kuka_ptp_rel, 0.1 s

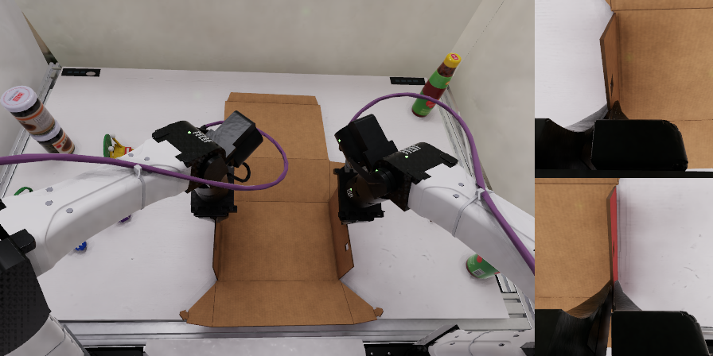R joints 26 85 63 -50 5 24, 265 -179 97, 31 5 -95, 1 -100 -5, 2. L joints -42 103 83 -59 -10 -41, 268 77 97, 26 1 -97, 1 -100 -1, 2. Camera -1 5 702, 51 -4 -86, -2 -100 4

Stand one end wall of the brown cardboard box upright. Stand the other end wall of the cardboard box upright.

R: PTP_REL {A1 2.07, A2 1.41, A3 1.46, A4 -0.84, A5 1.21, A6 1.64}
R: GRIP(0.0)
L: PTP_REL {A1 0.77, A2 -1.07, A3 -1.43, A4 0.35, A5 -0.12, A6 0.84}
L: GRIP(0.0)
